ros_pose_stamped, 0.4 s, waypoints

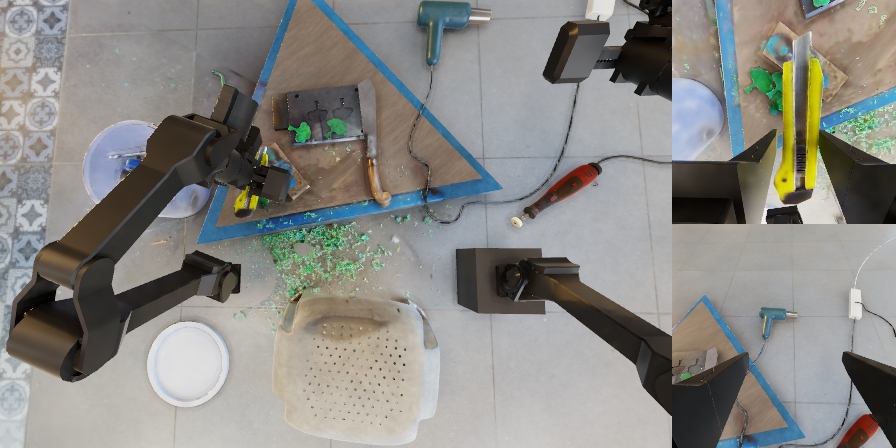R 346 -299 406, 75 3 -66, 3 -100 -1, 86. L 205 240 194, 5 3 -100, -29 -96 -4, 33. Camera 56 31 797, 10 5 -99, 1 -100 -5
right_pose: {position: {x: 0.3459, y: -0.2989, z: 0.4057}, orientation: {x: -0.911, y: -0.010, z: -0.411, w: 0.012}}
right_gripper: {position: 0.0860}
left_pose: {position: {x: 0.2050, y: 0.2399, z: 0.1944}, orientation: {x: -0.989, y: 0.147, z: -0.022, w: 0.017}}
left_gripper: {position: 0.0334}

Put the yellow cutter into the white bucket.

right_pose: {position: {x: 0.3458, y: -0.2989, z: 0.4057}, orientation: {x: -0.911, y: -0.010, z: -0.412, w: 0.011}}
left_pose: {position: {x: 0.1946, y: 0.3678, z: 0.2808}, orientation: {x: -0.994, y: 0.085, z: -0.051, w: 0.038}}
left_gripper: {position: 0.0000}
